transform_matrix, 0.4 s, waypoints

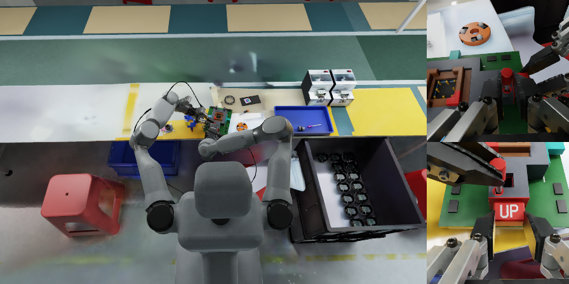R 568 0 42, 70 -16 -69, -22 -97 0, 30. L 596 9 80, -19 -79 -58, -97 24 0, 11. Camera -160 26 1257, 47 -1 -88, -2 -100 0
right matrix: 0.678 -0.223 0.701 0.568 -0.154 -0.975 -0.161 0.000 0.719 0.001 -0.695 0.042; gripper: 0.030
left matrix: -0.139 -0.972 -0.192 0.596 -0.560 0.237 -0.794 0.009 0.817 -0.003 -0.577 0.080; gripper: 0.011

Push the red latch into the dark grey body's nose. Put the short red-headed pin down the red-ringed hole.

right gripper: 0.016
left matrix: -0.141 -0.971 -0.193 0.595 -0.563 0.239 -0.791 0.010 0.815 -0.003 -0.580 0.065; gripper: 0.000
